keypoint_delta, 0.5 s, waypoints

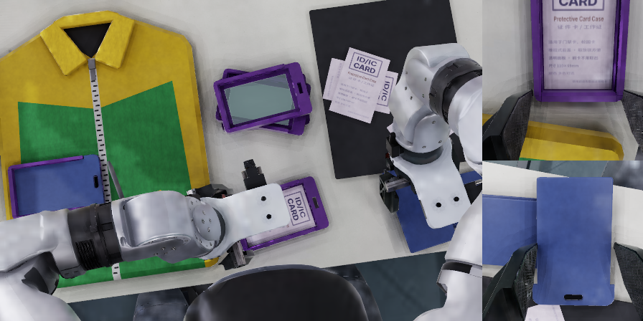R 214 958 101, 15 88 -45, -95 1 -31, 59. L 0 969 70, 33 94 10, 30 -1 -95, 66. Camera 987, 0 99 15, 100 0 0

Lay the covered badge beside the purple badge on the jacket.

R519499492372501453417501587 L496501513485501499519500477
